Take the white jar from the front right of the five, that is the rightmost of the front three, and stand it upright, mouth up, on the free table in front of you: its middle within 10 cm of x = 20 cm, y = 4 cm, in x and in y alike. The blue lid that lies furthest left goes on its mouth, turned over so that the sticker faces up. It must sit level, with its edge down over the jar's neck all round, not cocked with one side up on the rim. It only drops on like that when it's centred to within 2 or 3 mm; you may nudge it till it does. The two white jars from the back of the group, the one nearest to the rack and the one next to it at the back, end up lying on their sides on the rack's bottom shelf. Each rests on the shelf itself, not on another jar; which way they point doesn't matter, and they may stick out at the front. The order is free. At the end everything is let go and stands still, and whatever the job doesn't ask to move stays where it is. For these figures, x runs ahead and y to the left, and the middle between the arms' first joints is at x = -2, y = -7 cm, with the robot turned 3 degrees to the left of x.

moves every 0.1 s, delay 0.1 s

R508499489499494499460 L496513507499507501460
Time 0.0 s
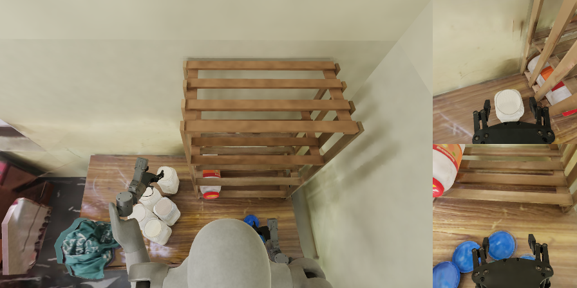C561 R560817303486559579599502516071e581729186 L426759354520558579597501474071e431752234

R516499478498488499460 L492525514497513501460
R516500481498491498460 L491521511497509501466
R516499481498491498476 L492519511498510502485
R517498476497488499488 L493526514497515502495
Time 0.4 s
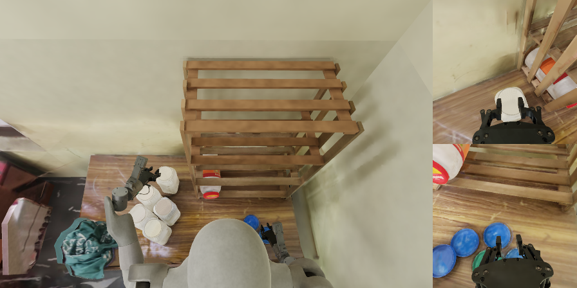C561 R565816297477561576596501529023e589724185 L424767358531560573592501460028e424750238

R516500482497491498500 L491520511497510501500
R514500482498492498500 L492518511498508501500
R514499480498490499500 L494521512498511501500
R516501480497491498500 L492519512498510501500e479484522
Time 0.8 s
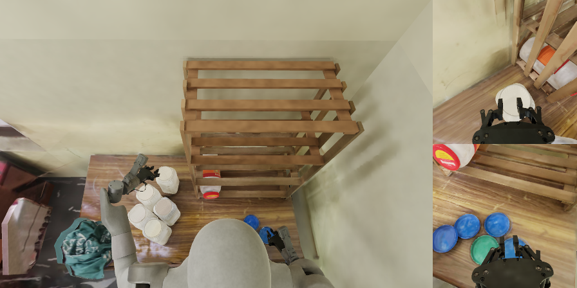C561 R571815289467563570591500543016e597718185 L421776362542563565584501445025e417746245

R510500489499495499500 L494509508499505501500e483487511
R507500490499496500500 L494509505498504502500
R507500489499495499500 L497510506499506501500
R509501490499495499500 L496509506499505501500
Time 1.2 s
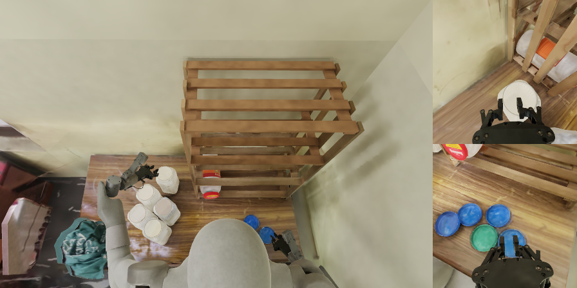C561 R574815284462565566586500550016e601713185 L420781365548565559578500437025e411741251

R507501492499496499500 L496508505499504501500
R506500494499497499500 L496506505500503501500e490490509
R504500494 L496505504499503501500e489489507
R505501494499498500500 L496506502499503501500
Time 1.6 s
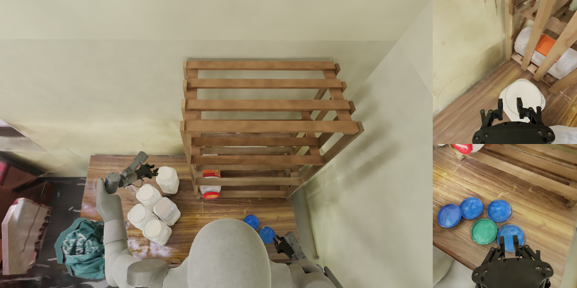C561 R577815282459566563584500555016e604711186 L419784367550565556574500433025e409738255

R504501494499498500500 L498503503500502500500
R505500495499498499500 L498504503499502500500
R503500495 L498503503
R502500498 L499501502e494494502
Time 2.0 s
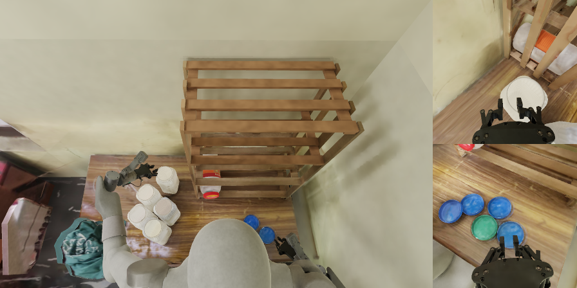C561 R578815280458567561582500557016e605710186 L418787368552567553572499430025e407736258

Le494495500
L498501500
hold
hold
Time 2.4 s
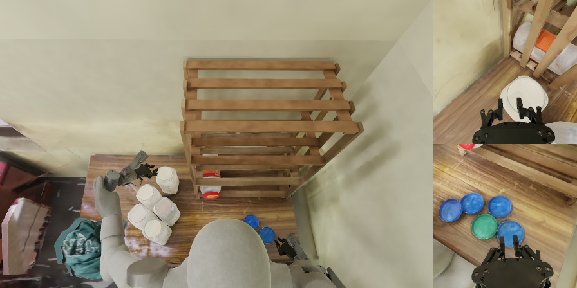C561 R579815279458567561582500557016e605710186 L418787368552567553572499430025e407735259

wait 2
L506510508
L514521515
L514516511
L509512507
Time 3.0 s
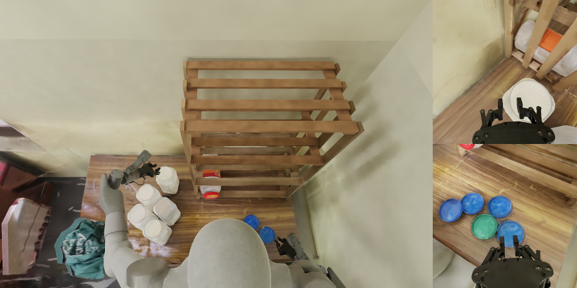C561 R579815280458567561582500557016e605709186 L420792372552567553572500430025e409735263

L506515507
L506517504
L503515501
L501508500500501500476
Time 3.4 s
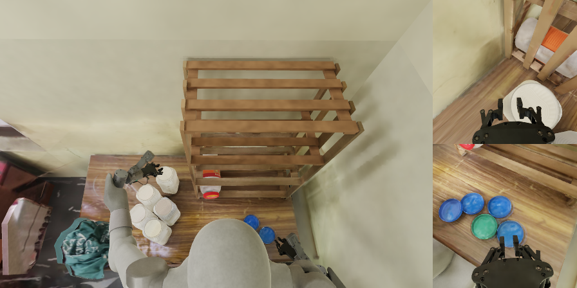C561 R579815280458567561582500557016e605709186 L422798374552567553572500430025e412735266

L502503500500501500476
L502500501500500500487
hold
hold
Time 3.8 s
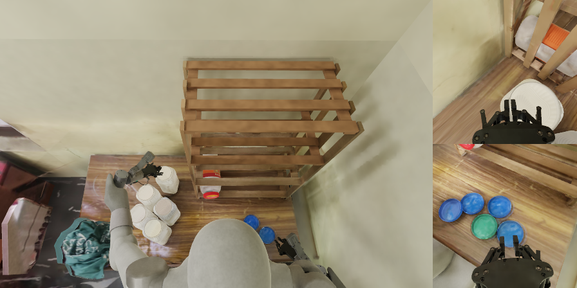C561 R579815280458567561582500557016e605709186 L422799374552567553571500430003e412735267

hold
L501493500
L501487500
L499475500
L498467500e484492491
L498478501e488493494
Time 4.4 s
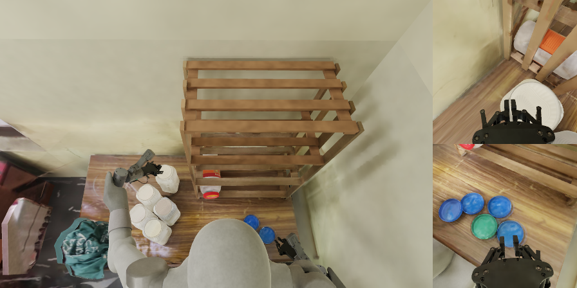C561 R579815280458567561582500557016e605709186 L423794374552567552571499430003e411735265

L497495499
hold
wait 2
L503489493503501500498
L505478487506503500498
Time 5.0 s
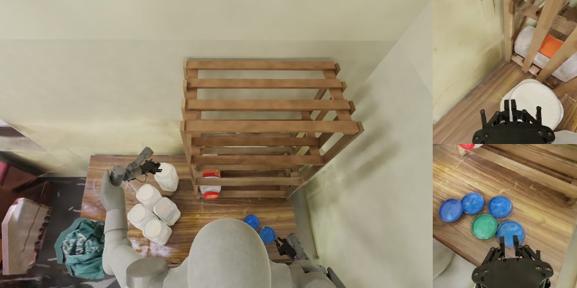C561 R579815280458567561582500557016e605709186 L423788374552567553571500430004e408734264

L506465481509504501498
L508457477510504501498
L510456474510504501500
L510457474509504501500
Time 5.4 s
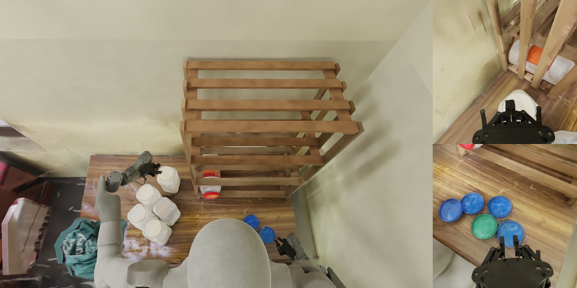C561 R579815280458567561582500557016e605709186 L427772366555560558567510426000e403734251

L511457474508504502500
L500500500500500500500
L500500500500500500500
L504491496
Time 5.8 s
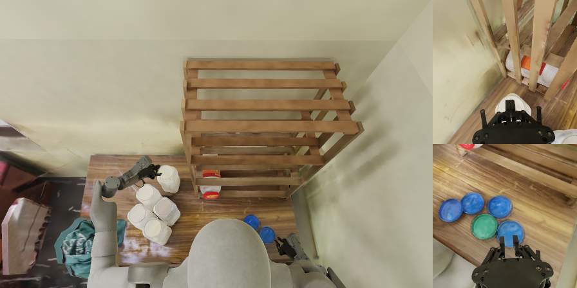C561 R579815280458567561582500557016e605709186 L430763361556557560564516425000e400733243

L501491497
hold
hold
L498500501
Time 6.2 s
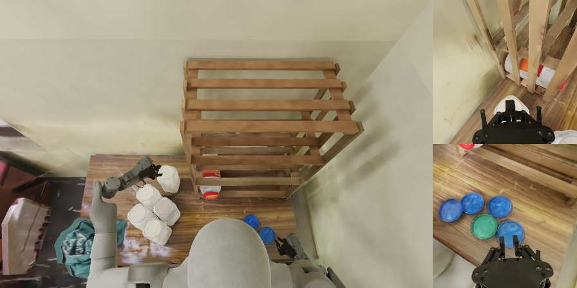C561 R579815280458567561582500557016e605709186 L431761360557556560563517425000e400733242

L493512507496498500524
L488525513492496500524
L492518511494497499519
L493519510495498499500
L489527512494497499500
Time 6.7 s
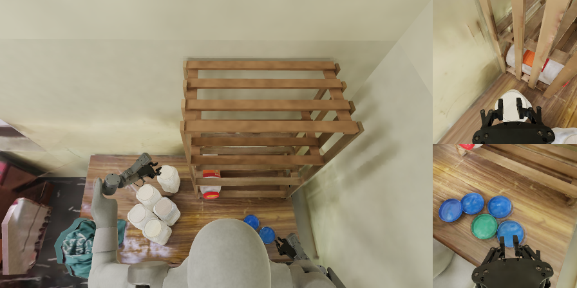C561 R579815280458567561582500557016e605709186 L427768363554561558567511426024e401733247

L489528512493497499500
L494517508496499500500e500495513
L495513507498499500500e499495510
L492515505497498500500
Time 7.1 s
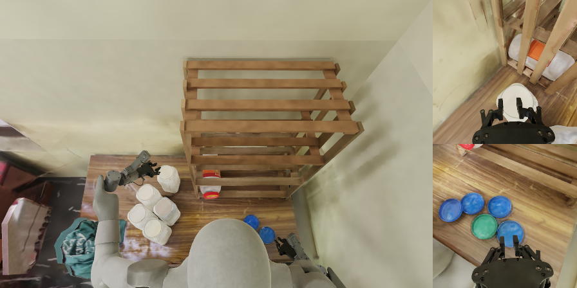C561 R579815280458567561582500557016e605709186 L423778367553564555569504428024e402732253

L493514505497498500500
L497511505
L498509504499500499500
L498508502
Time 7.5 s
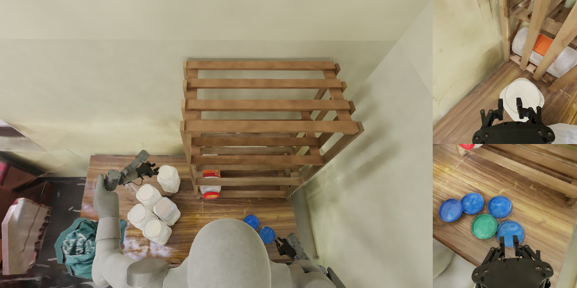C561 R579815280458567561582500557016e605709186 L420782368552566554571503429024e402732256

L498506502499499500500
L499506502
L499506503
L499506503499500500500e498496506
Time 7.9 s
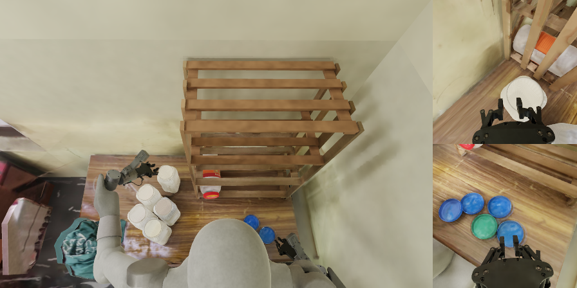C561 R579815280458567561582500557016e605709186 L419785369552567554571501430024e403732258

L499504502e497495505
L498502501
hold
hold
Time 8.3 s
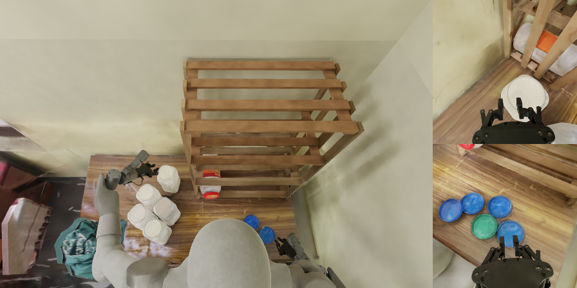C561 R579815280458567561582500557016e605709186 L419787370552567553571500430024e403731259

hold
L507510508
L515520516
L515516512
L510513508
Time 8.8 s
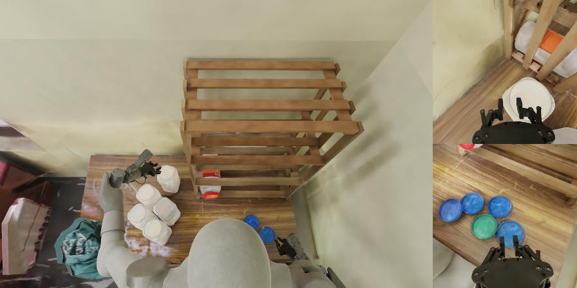C561 R579815280458567561582500557016e605709186 L422792373552567553571500430024e406732263

L507517508
L507518504
L503514501
L500508500499500500476
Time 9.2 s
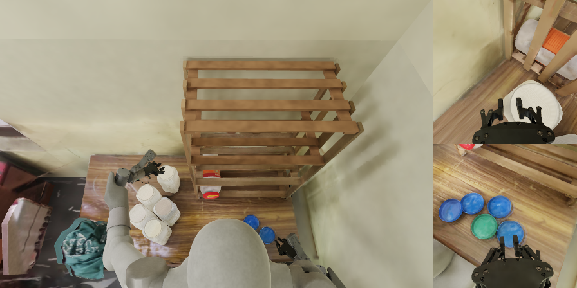C561 R579815280458567561582500557016e605709186 L424798376552567553571501430024e409733267

L501503500499500499476
L502500501500500499487
hold
hold
